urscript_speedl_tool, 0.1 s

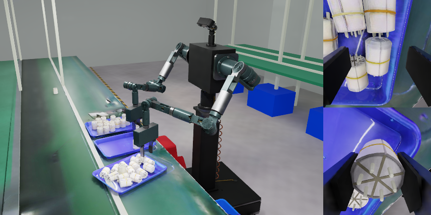R -169 804 1808, 0 100 0, 55 0 83, 36. L -84 803 1468, 0 100 0, 67 0 74, 58. Camera 884, 0 34 94, 100 0 0

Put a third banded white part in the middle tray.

speedl(in_tool([0.003, 0.000, 0.051, 0.00, 0.00, 0.00]), a=5) # right
rq_move(165) # right
speedl(in_tool([-0.011, 0.000, 0.036, 0.01, 0.00, 0.16]), a=5) # left
rq_move(109) # left
